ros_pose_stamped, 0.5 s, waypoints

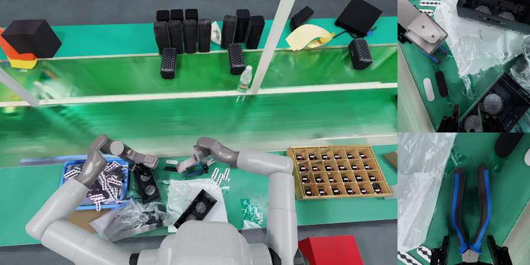R 425 -24 21, 0 0 -100, 93 37 0, 59. L 371 217 151, -20 -47 -86, -92 40 0, 30. Camera 79 15 1177, 43 -2 -90, -5 -100 0
right_pose: {position: {x: 0.4252, y: -0.0241, z: 0.0209}, orientation: {x: 0.563, y: 0.826, z: 0.000, w: 0.000}}
right_gripper: {position: 0.0592}
left_pose: {position: {x: 0.3710, y: 0.2169, z: 0.1514}, orientation: {x: 0.530, y: -0.806, z: 0.147, w: 0.220}}
left_gripper: {position: 0.0300}

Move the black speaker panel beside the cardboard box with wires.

right_pose: {position: {x: 0.4002, y: -0.0240, z: 0.0705}, orientation: {x: 0.542, y: 0.840, z: 0.017, w: -0.027}}
right_gripper: {position: 0.0298}
left_pose: {position: {x: 0.3371, y: 0.1871, z: 0.1398}, orientation: {x: 0.377, y: -0.897, z: 0.089, w: 0.212}}
left_gripper: {position: 0.0296}
